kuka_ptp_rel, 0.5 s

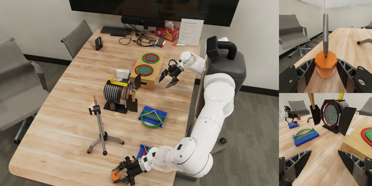R joints -120 -84 124 -125 -13 22 81, 283 -217 99, 54 62 -57, 73 -68 -6, 82. L joints 16 -17 46 -100 -98 -45 45, 405 484 34, 80 44 -42, 48 -88 -1, 48. Camera 182 810 1042, 19 -67 -71, -96 -27 0

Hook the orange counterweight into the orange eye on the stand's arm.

L: PTP_REL {A1 -7.04, A2 6.87, A3 -0.87, A4 -9.42, A5 5.32, A6 7.33, A7 4.78}
L: GRIP(25.3)
